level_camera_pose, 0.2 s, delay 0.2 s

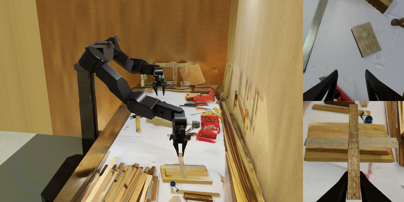R 144 743 1268, -1 73 -68, -100 -2 -1, 21. L 65 692 2041, 9 88 -46, -98 -1 -20, 46. Camera 807, 0 34 94, 100 0 0
R536686567499573432400498499021 L516673760509588454402499480046

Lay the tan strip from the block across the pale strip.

R537684566501572431400500499000
